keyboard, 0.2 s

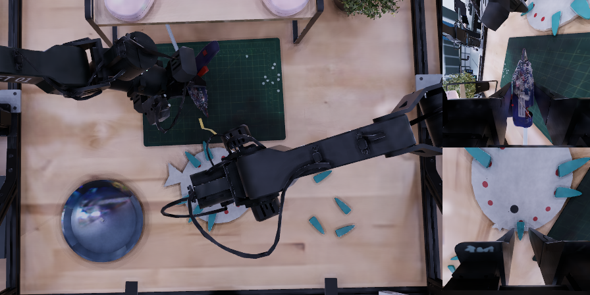R 55 811 -2, 0 100 0, -39 0 92, 22. L -55 769 162, 76 66 -3, -63 72 -29, 33. Camera 844, 0 100 6, 100 0 0

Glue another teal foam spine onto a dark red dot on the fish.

R> r9 w1 z4 L> x33
